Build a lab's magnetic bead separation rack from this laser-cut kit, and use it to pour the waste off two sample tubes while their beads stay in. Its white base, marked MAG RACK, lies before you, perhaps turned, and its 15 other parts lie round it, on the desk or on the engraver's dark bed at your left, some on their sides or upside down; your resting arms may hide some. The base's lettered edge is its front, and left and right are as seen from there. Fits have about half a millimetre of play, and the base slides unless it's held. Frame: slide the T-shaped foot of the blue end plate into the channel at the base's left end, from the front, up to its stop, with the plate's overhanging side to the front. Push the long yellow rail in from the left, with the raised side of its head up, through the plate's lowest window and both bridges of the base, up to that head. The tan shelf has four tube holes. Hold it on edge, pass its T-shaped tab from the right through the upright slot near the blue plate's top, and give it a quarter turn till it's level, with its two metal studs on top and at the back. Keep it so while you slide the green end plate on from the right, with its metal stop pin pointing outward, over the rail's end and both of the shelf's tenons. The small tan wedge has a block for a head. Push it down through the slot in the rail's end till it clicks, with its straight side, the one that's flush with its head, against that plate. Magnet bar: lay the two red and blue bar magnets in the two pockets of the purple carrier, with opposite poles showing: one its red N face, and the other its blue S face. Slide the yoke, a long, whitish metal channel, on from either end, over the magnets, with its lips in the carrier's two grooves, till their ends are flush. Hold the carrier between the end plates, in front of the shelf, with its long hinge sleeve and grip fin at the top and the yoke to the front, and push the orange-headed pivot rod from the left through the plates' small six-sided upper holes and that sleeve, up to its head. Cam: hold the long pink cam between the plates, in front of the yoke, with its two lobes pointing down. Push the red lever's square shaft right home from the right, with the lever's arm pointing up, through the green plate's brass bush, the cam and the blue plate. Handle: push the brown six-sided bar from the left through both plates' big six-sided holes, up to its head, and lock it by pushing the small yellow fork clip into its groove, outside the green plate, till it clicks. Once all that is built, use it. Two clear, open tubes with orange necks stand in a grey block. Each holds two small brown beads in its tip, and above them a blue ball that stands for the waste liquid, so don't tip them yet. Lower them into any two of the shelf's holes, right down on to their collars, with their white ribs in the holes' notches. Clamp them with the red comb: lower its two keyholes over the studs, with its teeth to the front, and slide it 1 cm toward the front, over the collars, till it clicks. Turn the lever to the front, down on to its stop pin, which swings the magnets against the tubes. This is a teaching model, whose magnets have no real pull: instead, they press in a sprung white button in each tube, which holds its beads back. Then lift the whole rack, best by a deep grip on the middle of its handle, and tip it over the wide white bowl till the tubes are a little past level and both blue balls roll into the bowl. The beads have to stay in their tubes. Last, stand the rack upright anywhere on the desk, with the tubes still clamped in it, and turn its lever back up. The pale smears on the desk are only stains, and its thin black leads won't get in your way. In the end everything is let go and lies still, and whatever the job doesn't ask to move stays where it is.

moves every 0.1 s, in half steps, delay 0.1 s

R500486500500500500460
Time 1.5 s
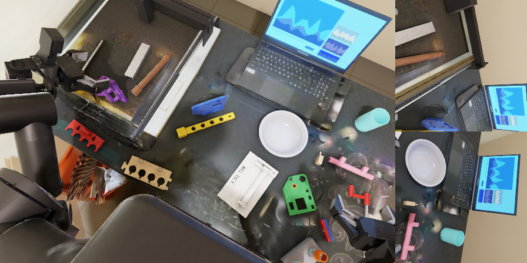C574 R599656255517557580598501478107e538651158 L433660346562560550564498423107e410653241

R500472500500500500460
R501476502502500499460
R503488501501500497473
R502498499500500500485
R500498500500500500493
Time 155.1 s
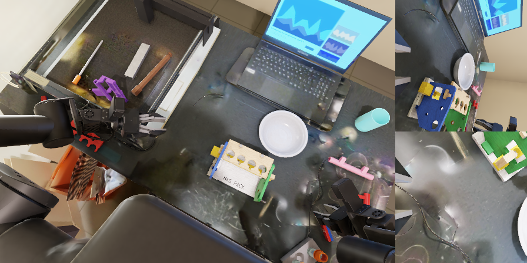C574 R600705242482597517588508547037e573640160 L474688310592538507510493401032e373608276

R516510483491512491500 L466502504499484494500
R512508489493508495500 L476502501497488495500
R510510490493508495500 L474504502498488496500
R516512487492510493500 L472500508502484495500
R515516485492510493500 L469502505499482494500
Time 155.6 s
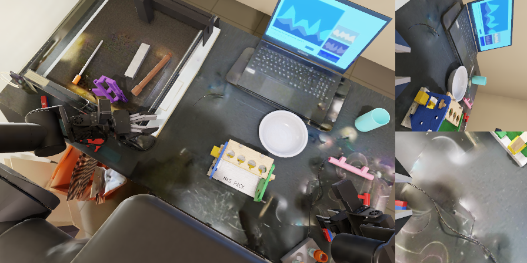C574 R603708238489599511592506539037e574640161 L468687312593532519522493403032e372607274

R517516484491512491500 L469502505499482494500
R510512490494508494500 L478502501498488496500
R505506497 L479502502498488496500
R504504498499502498500 L472500508502484495500
R504504498 L470502507502482495500
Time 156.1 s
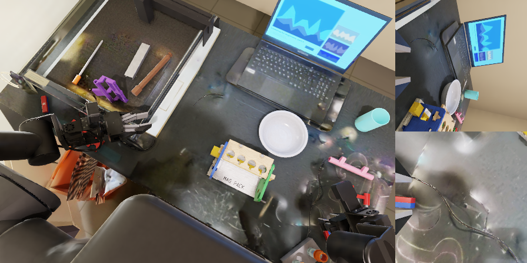C574 R605711236494600507595504532037e573641162 L461686314591526532535492407032e371608272

R504504498499502498500 L469504505500482496500
R504502498 L479502502499488498500
R504502498499502498500 L479504502501488497500
R504504498 L474500507503484496500
R504504498498502496500 L470502507503482496500
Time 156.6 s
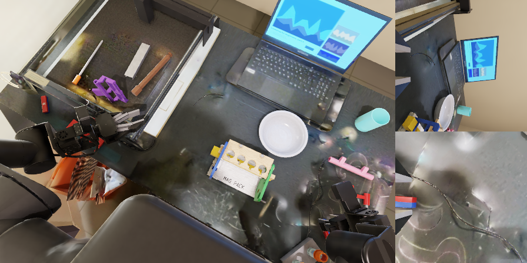C574 R606711235495600506595503530037e573641163 L455685317587522544547491412032e370609269

R505504497 L472500506503484496500
R504504500 L481502503501488497500
R504504498 L480500504503488496500
R504504498499502498500 L473498510505484497500
R504504498 L469502510504482498500
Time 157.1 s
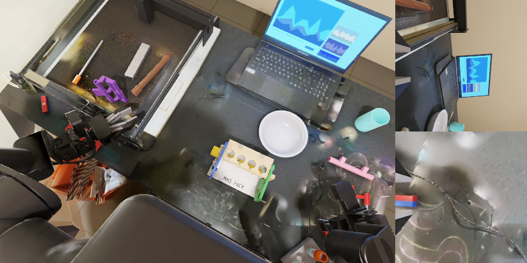C574 R606712235496600505596502529037e573641163 L449685319581517556558492419032e370611266

R504504498497502499500 L471500509503482496500
R504502498 L480500504502488499500
R504502498 L480502506504488498500
R504502498499502498500 L474498511505484497500
R504504498 L472500511505482497500
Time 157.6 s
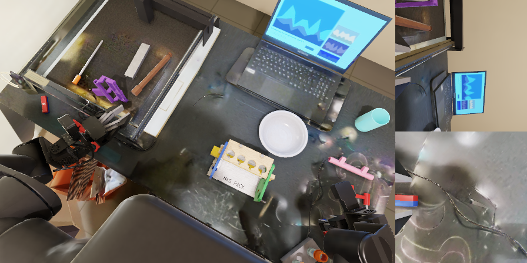C574 R606713234496600504596503528037e573642164 L444685321574514566567493426032e370614264

R504504498498502496500 L471500509504484498500
R504504498 L479502507502488499500
R504502500 L479502507504488500500
R504502498 L474500511506484499500
R504504498 L471502513506484499500
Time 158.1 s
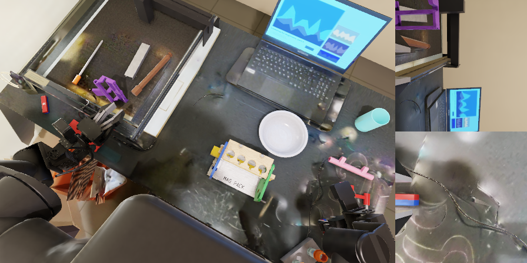C574 R607714234498600503596502527037e573642164 L437685324563510577577495437032e371617260

R504504498499502498500 L473500512506484499500
R503504496 L476500510504486500500
R504504498 L476500510504488500500
R504504498499502498500 L473502512507486501500
R504502498 L471502513507484501500
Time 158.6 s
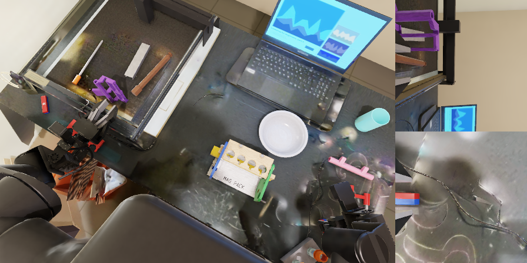C574 R607715233498600502597501526037e573642165 L430685327553505585585498447032e372620257

R504502498499502498500 L474502514506486499500
R505504497 L474500516506486499500
R504502500 L482500512504490500500
R503502501 L486500512
R503502501499500498500 L485502515
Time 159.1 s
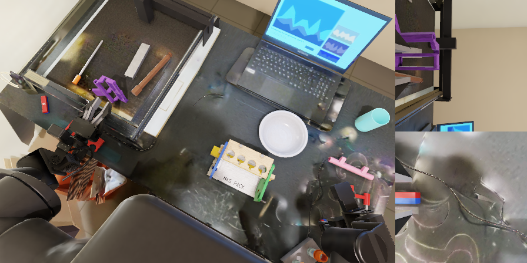C574 R608716233499600501597501524037e572642165 L424685330544501590590500456032e373624254

L486502516
R502500499 L489502513500498500500
L488502511
R504502498 L490502510
R504502498499502498500 L491502509
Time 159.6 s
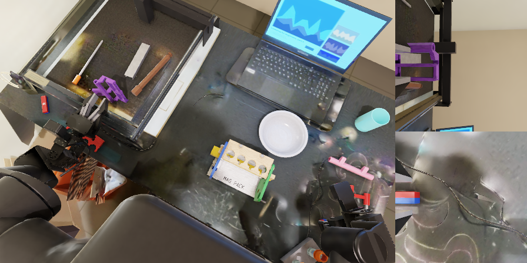C574 R608716233499600501597501524037e572643165 L422686333543501590590500457032e374624254

L491502509501498502500e503508489
L491502509e502508487
L489502506
L489504506
R502500499 L492504506
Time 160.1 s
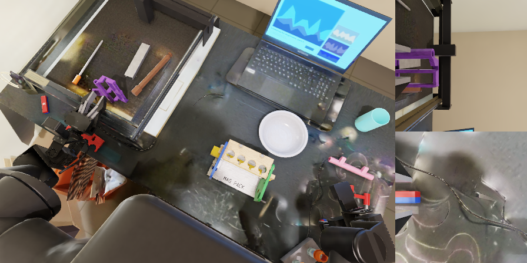C574 R608716233500600501597500524037e572643165 L420686335543501590590501457032e374625253

L492500506
R502502499 L492500506502498499500
L492502506
L495502507
L495500507
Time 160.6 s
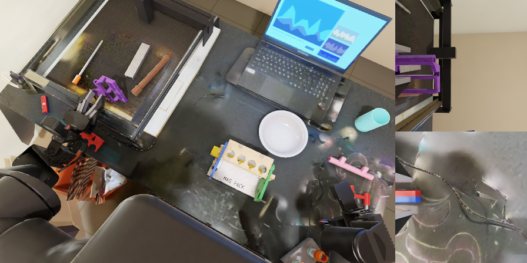C574 R608716233500600500597500523037e572643166 L418687337542500591591501458032e375626253

L494502506
R500502500497500499500 L492502506
R500502500 L496502505
R500500500
hold
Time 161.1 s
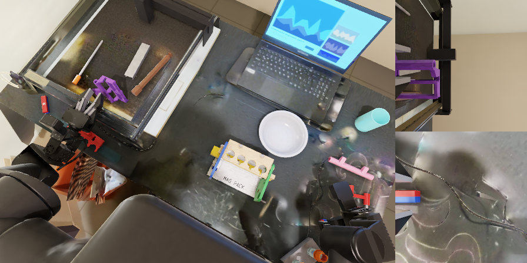C574 R608717233500600500597500524037e572643166 L417687338542500591591501458032e376627253

hold
L502500504
L505500509499498498500
L506502511
L505500509
L504500507
L505502509
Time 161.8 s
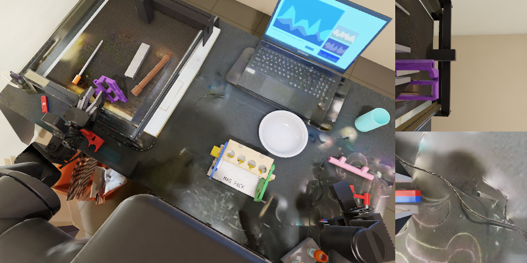C574 R609717233500600499597500524037e573643166 L417687340541500591591500459032e376627254

L505500509
L503500510
L503500510
L505500509
L505500509
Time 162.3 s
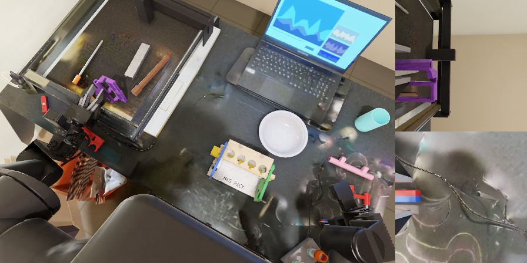C574 R609717233500600499597500523037e573643166 L418687342541500591591500459032e377628255

L505500509
L503500505
L501500506
L502502508
L504502507
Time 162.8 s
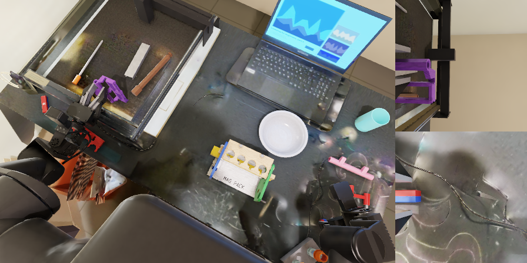C574 R609717233500600499597500523037e573643166 L419687344541500591591500459032e377628255

L502502504500498500468
L500502500500498500468
L500500500500500500480
L500500500500500500486
L500500500500500500486
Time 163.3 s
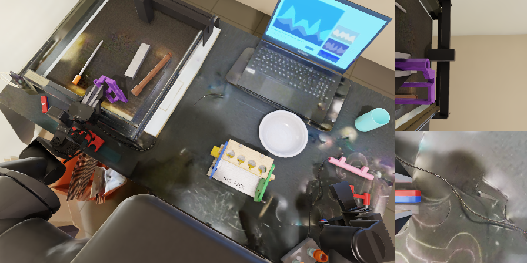C574 R609717233500600499597500523037e573643166 L420687345541500591591500459015e377627256

L500500500500500500486
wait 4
L498470501
L498440501
L500416500501514502490
L503408496503524501490
L501444497501516502490
L501486497499506503490
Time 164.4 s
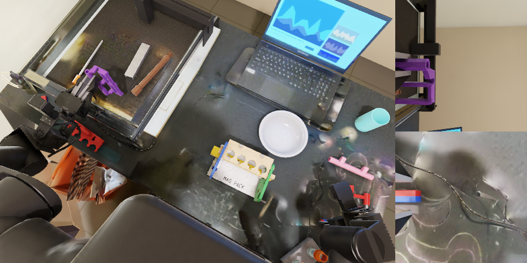C574 R609717233500600499597500523037e573643166 L420670345548498588588500452015e370613262

L500502496
hold
hold
L510496497502504499490e500502500
L539488488504514498490e504504503
L581476477509528495490e506508506
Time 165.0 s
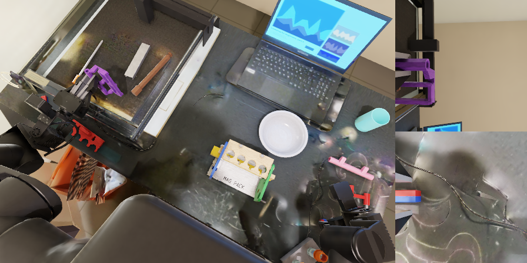C574 R609717233500600499597500523037e573643166 L420669344550499586586500450015e369611264

L618464462512544493490e510512510
L643452442517556493490e512514514
L658440418524564494490e515516515
L663434393532572497490e518518520
L655436370538580498490e522520525
